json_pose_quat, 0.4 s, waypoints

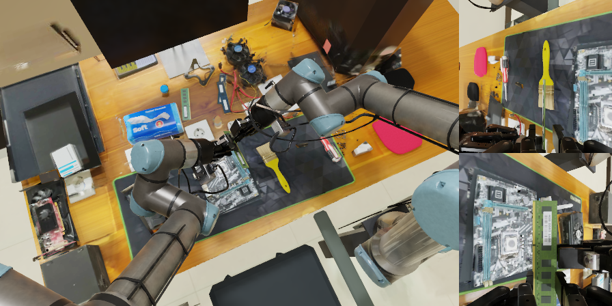R 458 -43 163, -5 71 -71, -4 70 71, 29. L 424 -19 175, 4 -71 -71, -5 70 -71, 24. Camera 126 109 1082, 30 -13 -95, -38 -92 0
{"right": {"position": [0.458, -0.043, 0.163], "rotation": [0.012, 0.029, -0.923, -0.383], "gripper": 0.029}, "left": {"position": [0.424, -0.019, 0.175], "rotation": [0.010, -0.031, 0.923, -0.383], "gripper": 0.024}}

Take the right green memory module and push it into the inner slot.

{"right": {"rotation": [0.012, 0.028, -0.923, -0.384], "gripper": 0.020}, "left": {"position": [0.425, -0.027, 0.168], "gripper": 0.000}}
